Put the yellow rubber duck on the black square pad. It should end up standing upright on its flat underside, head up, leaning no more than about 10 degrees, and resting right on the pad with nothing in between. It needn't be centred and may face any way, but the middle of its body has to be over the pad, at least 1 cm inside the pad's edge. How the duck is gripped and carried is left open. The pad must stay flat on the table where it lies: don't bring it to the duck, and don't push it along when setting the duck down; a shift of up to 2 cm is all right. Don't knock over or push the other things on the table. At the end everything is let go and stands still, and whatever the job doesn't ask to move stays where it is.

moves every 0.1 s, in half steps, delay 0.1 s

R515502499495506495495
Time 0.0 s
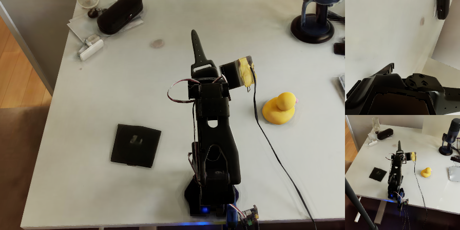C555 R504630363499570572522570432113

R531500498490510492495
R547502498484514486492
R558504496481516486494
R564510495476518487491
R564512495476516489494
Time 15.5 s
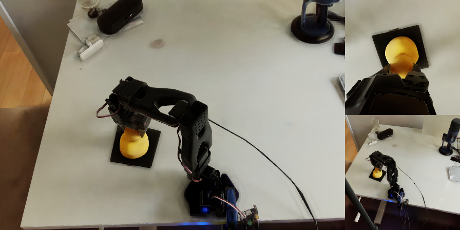C555 R464657346500600502591501460030

R509498496500500500534
R514496493500500500523
R513484495500500500519
R509472496500502500508
R504456499
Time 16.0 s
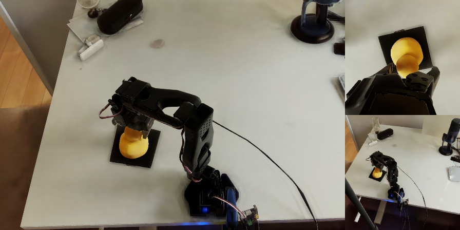C555 R467655344502600500591498460068

R502444502
R497442503506500509500
R497446505511500517500
R499470504508500512500
R498490502
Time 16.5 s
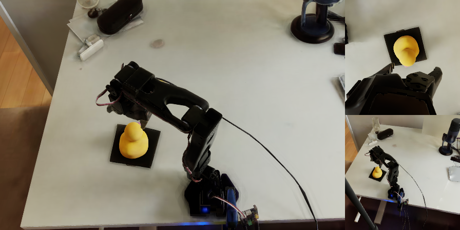C555 R467643344496600505591506460068

hold
hold
hold
hold
hold
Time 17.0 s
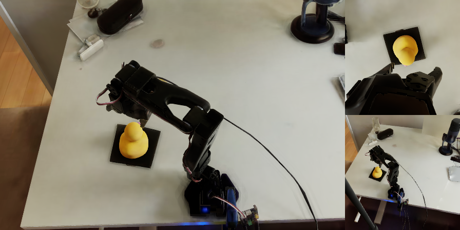C555 R467643344496600505591506460068

hold
hold
hold
hold
hold
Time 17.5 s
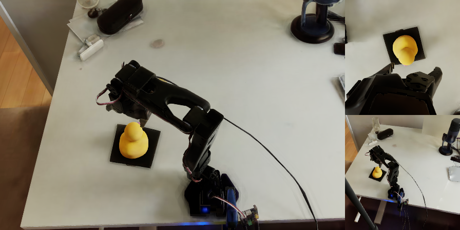C555 R467643344495600505591506460068

hold
hold
hold
hold
hold
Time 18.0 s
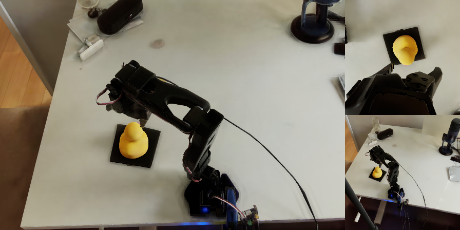C555 R467643344495600505591506460068

done
